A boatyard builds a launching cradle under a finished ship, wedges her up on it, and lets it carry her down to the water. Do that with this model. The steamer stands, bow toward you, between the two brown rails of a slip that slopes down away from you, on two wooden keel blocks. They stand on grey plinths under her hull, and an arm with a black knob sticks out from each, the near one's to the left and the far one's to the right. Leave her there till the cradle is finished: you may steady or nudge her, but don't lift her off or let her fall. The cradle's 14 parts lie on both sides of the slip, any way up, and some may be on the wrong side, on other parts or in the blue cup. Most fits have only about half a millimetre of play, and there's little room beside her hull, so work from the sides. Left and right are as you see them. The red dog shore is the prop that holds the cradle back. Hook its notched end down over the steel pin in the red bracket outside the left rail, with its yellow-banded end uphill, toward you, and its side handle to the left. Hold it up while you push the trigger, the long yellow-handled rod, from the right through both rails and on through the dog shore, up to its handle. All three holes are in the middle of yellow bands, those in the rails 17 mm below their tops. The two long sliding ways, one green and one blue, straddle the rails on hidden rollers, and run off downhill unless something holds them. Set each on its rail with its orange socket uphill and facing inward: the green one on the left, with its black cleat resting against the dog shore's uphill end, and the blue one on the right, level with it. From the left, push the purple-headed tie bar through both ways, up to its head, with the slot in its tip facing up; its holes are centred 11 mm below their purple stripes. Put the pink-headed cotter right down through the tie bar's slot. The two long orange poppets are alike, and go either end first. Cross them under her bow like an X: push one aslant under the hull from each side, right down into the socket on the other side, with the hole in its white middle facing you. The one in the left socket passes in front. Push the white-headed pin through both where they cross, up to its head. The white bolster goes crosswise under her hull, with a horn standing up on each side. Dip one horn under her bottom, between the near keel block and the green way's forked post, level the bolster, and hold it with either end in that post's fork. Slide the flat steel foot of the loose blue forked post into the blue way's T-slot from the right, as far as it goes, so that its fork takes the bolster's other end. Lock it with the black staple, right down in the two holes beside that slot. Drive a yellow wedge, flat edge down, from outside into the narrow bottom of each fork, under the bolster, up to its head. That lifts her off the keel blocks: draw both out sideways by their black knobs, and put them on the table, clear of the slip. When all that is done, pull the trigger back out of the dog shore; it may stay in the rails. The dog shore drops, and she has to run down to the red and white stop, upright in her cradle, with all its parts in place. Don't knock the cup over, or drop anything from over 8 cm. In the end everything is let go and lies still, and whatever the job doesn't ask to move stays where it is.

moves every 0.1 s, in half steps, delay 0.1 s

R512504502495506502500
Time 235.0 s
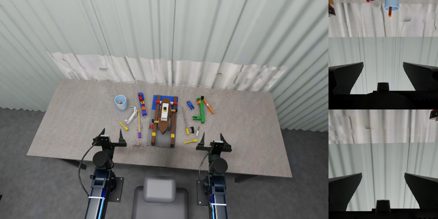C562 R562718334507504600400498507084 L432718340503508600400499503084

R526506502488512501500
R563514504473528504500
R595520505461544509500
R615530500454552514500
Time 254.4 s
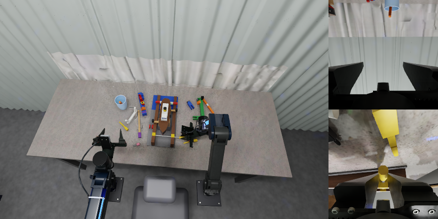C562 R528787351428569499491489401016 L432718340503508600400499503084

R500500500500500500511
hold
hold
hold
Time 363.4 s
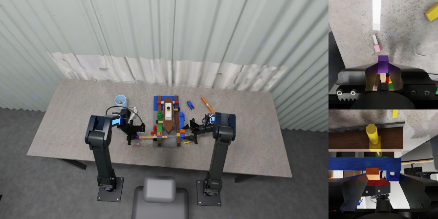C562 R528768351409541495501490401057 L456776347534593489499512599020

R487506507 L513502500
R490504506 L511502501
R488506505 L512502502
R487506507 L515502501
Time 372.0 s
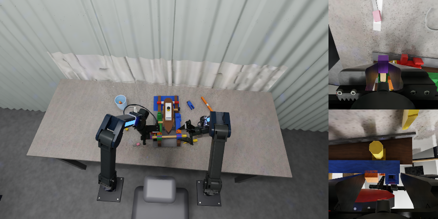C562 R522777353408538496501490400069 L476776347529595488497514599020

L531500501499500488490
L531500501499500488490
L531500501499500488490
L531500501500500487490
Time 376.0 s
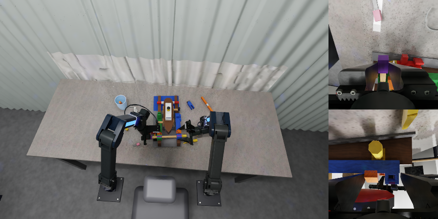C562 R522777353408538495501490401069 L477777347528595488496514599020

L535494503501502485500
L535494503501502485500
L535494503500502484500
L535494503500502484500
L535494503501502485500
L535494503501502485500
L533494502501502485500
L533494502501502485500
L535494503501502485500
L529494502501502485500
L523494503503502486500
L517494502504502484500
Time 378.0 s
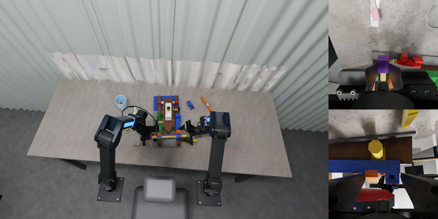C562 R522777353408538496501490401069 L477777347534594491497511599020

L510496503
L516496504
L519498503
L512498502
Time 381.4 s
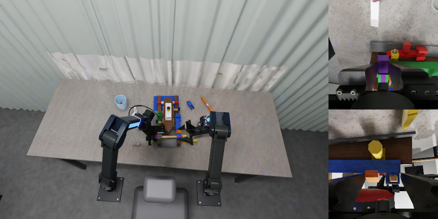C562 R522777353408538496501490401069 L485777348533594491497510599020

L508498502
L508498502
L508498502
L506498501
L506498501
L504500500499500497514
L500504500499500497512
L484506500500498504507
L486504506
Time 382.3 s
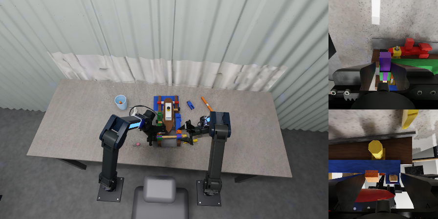C562 R522777353408538496501490401069 L487777347535593490498512599031

L485504508
L485504508
L485502508
L485502508
L486502509
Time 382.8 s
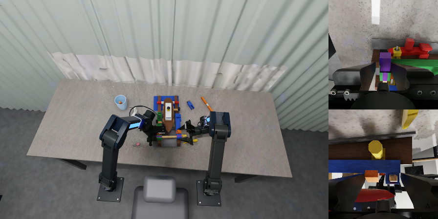C562 R522777353408538496501490401069 L487777347535593490498511599031

L486504506
L488504498
L488504496
L488504496
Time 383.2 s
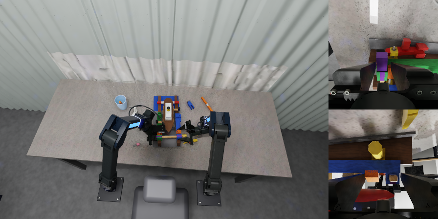C562 R522777353408538496501490401069 L487777348535593492497510599031

L491502495
L495502497
hold
hold
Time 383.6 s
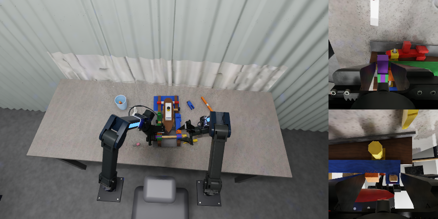C562 R522777353408538496501490401069 L485777348534594491497510599031

hold
R505492503 L498492499
R510486503 L497482501
R523468503 L493462505500496500500
R534454504 L488446510
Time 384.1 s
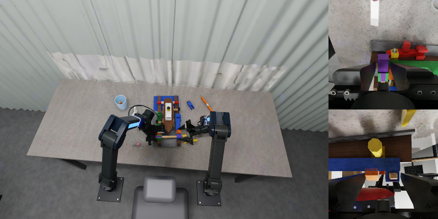C562 R523775353408538495501489401069 L485775348533594491497511599031

R552440505 L470434518504482502500
R561434501 L455428521505468503500
R565442489502498501460 L438424523507452504500
R563452479504498502460 L428422525507444504500
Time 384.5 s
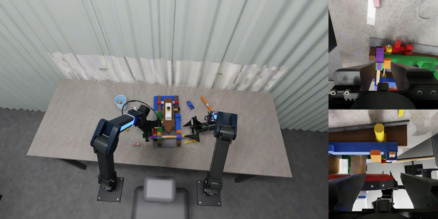C562 R532765355408538496500490401063 L479763351533594499484507599031

R549504463509496505460 L419420520510438503500
R538548454513498505463 L417420515511434501500
R523584453513498505475 L415422507510432498500
R512592461514498503492 L413424501510430498500
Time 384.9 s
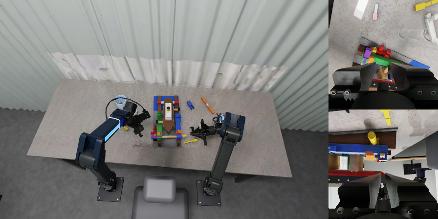C562 R541767348406535497501494400004 L464747355529594518449500586031

R482584479512498502500 L413428490513428498500
R457574491509498500500 L411428484514428496500
R449554502 L411430475517426493500
R451538503 L410432470518426492500
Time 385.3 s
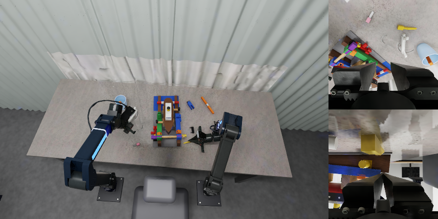C562 R538782343406535498503500400000 L447733352518591536417494556031

R461520502 L415440464519428490500
R470508502498504504500 L421446460519430490500
R478500502 L437456462518438492500
R484496505 L445462466518446492500
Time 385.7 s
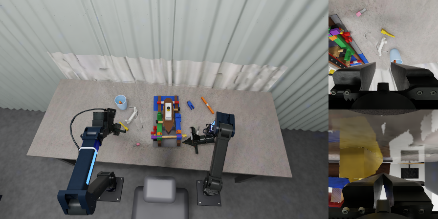C562 R530787342406535497503500400000 L431723345503586552401495515031

R491494504 L464474478513462493500
R497494505 L477482488509476496500
R498494504 L488490496505488498500
R499494502 L493492501504492500500
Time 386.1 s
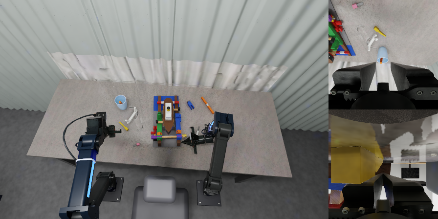C562 R529787342406535497503500400000 L426719340496582556400498495031

R501494503 L495494504504496500500
R500494504 L497494505
R501494503 L497492505
L497492505
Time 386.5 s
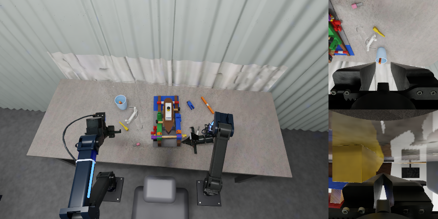C562 R529787343406534498502500400000 L425719340495583556400499493031

L499492506
L498494504
hold
hold
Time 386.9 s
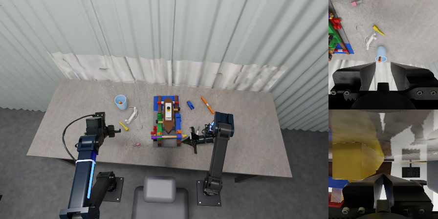C562 R529786343406534498502500400000 L425718340495582558400499492031

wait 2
R496500500
R491500500
R488502501
R488502501
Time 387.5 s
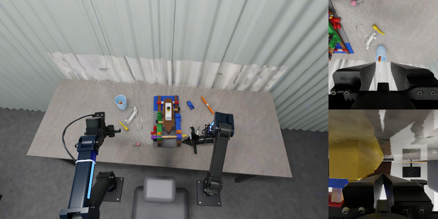C562 R529786343406534499501500400000 L425718341494581558400499492031

R487502500
R488502501
R487500502
R481500501
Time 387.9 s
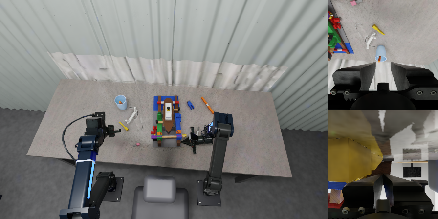C562 R527786342406534499500499400000 L425718341494581558400499492031

R477500501
R472498501
R469498499506496501500
R462498498505494503500
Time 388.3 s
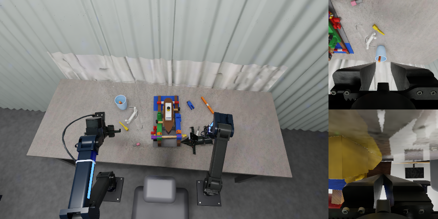C562 R527786342407536501498498400000 L425718341494581558400499492031

R459496496504494505500
R459496496504494505500
R459494496503494506500
R500500500500500500500
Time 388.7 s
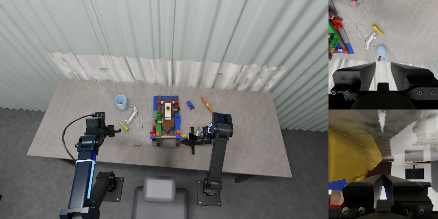C562 R526787342407536502497498400000 L425718341494581558400499492031

R500500500
R497500496
R494502494
hold
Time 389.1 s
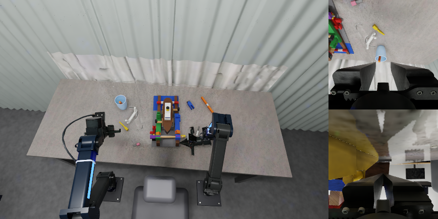C562 R525787341407536502497497400000 L425718341494581558400499492031

hold
R490496502500498500500
R479490500
R479490500
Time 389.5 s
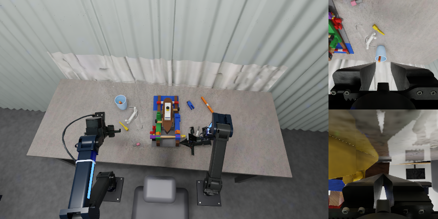C562 R525787341407537502497497400000 L425718341494581558400499492031

R478488499
R475486500502498508500
R473484499502496508500
R470484500504496509500
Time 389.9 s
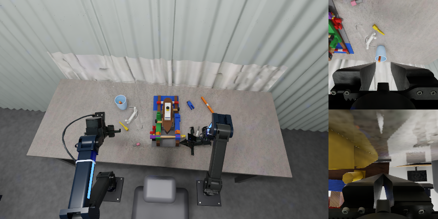C562 R525787341408540503495496400000 L425718341494581558400499492031

R469484499504494509500
R467484498503494511500
R464484499505494512500
R465484497505494512500
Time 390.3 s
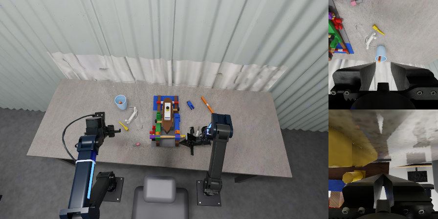C562 R525787341409541503495496400000 L425718341494581558400499492031

R465484497503494511500
R463484496503494511500
R464484495503494511500
R466484496503494511500
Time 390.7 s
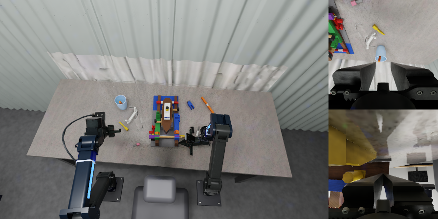C562 R523786341409541503494495400000 L425718341494581558400499492031

R466486496505494512500
R464486495505494512500
R463486496505494512500
R464486495503492511500
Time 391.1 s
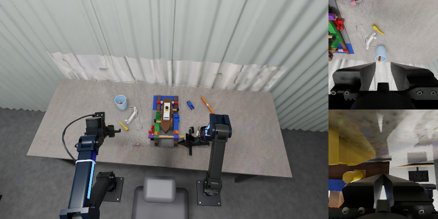C562 R522786341409541504494496400000 L425718341494581558400499492031

R466486496503492511500
R466486496504492509500
R466486496504492509500
R466488496504492509500
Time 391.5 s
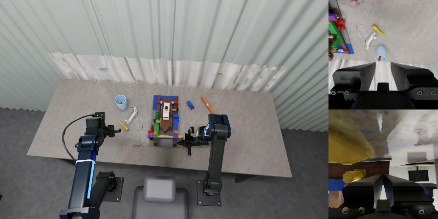C562 R521786341409540504494495400000 L425718341494581558400499492031

R466488496504494509500
R467488494504494509500
R467488494504492509500
R467488494504492509500
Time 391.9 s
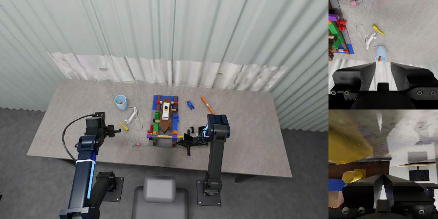C562 R520786341408540504493495400000 L425718341494581558400499492031

R467488494504492509500
R466488496504492509500
R467488494505492507500
R467488494505492507500
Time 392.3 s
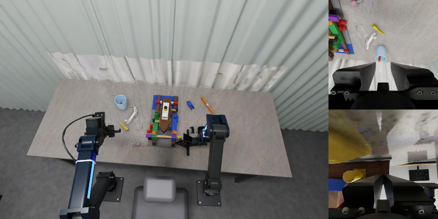C562 R518786341408540504493495400000 L425718341494581558400499492031

R467490494505492507500
R469490495504492509500
R473490495505492507500
R475490496505492507500
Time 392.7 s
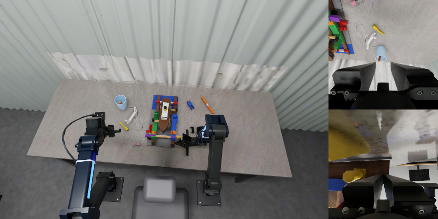C562 R517786340408539504493495400000 L425718341494581558400499492031

R475490496505492507500
R476490494505492507500
R476490494505492507500
R475490496505492507500
R475490496505492507500
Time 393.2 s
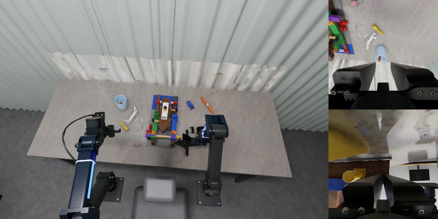C562 R517786340408539504493495400000 L425718341494581558400499492031

R476490494505492507500
R475490496505490507500
R476490494505490507500
R476490494505492507500
R475490496507492508500
R475490496507492508500
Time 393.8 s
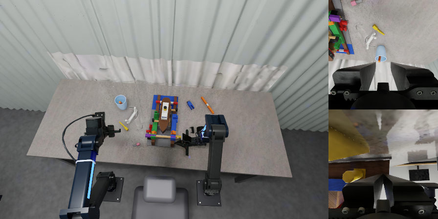C562 R517786340408540504493495400000 L425718341494581558400499492031

R475490496505492507500
R475490496505492507500
R484492496503492506500
R492494498504494505500
R496494498503496504500
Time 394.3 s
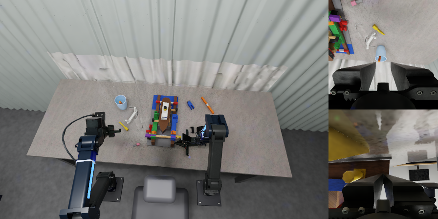C562 R517786340408540503494494400000 L425718341494581558400499492031

R500494500
R505496503
R510498503502500501500
R509500500
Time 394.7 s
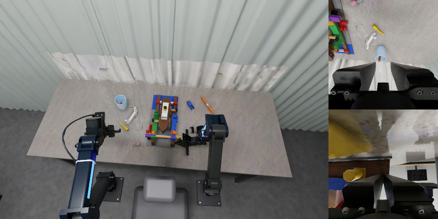C562 R517785341408539502496495400000 L425718341494581558400499492031

R507502499
hold
hold
hold
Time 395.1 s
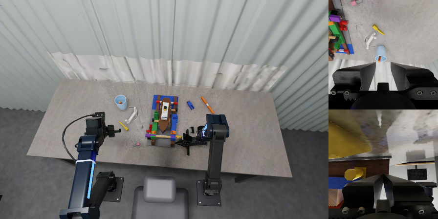C562 R518785340408539502496495400000 L425718341494581558400499492031

hold
R504500502 L503510506497506501500
R508498502 L507518513496512503500
R518494500 L517544527492528507500
R525488500 L527568539486544509500
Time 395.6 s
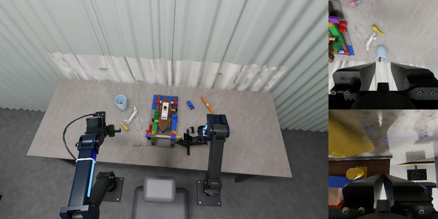C562 R519785341408539502496496400000 L425720342495582557400497496031

R532482499497502496500 L536588542484558509500
R533478497496504495500 L540598540485566508500
R545466488488514484500 L543600530489568508500
R555456477481524476500 L545602522491570504500
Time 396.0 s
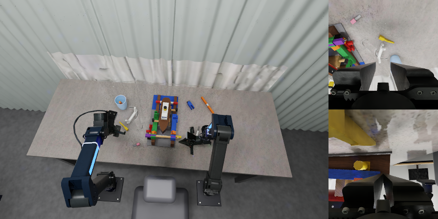C562 R525780341409540504493494400000 L430738349507589545405493529031

R566450465473540470500 L546602511492570502500
R573454453468552467500 L546604502494570499500
R576466450466562466500 L547604489495570497500
R577478453468566467500 L547602480498570495500
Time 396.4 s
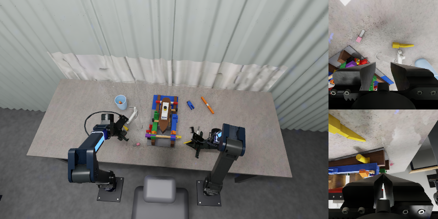C562 R537770333420557519466484407000 L438758350522592532424495565031

R588482479470568471500 L547592471500566491500
R598480507473568474500 L546586465501562489500
R610472523478570477500 L540570463501554489500
R615464523479570480500 L536558462501546489500
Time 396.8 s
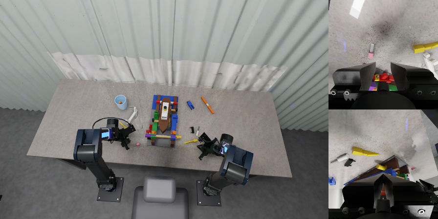C562 R552765330444574537429479433000 L444776344534592519454499589031

R617456515483570482500 L527538471503532490500
R616450507483570484500 L521524477500522491500
R614446495485572485500 L515510485499512493500
R613442488488572484500 L512504486498506495500
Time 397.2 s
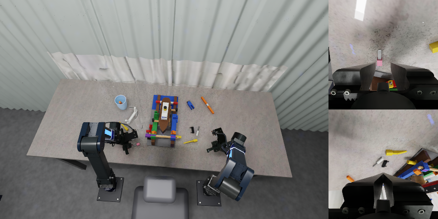C562 R573757333471583548406484471000 L447783341540591514470498595031

R607436473490572485500 L509502487497502494500
R605432465493574487500 L509502487496502495500
R597428454496574486500 L510500490496502495500
R592428447498576487500 L509502487496502495500
